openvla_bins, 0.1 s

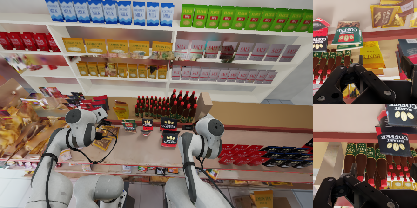R 243 165 841, -1 20 98, -100 -4 0, 88. L -364 135 866, -2 24 97, -99 -14 2, 65. Camera 1155, 3 -65 -76

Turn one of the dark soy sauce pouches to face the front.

128 128 128 128 128 128 255 114 120 144 121 133 148 115
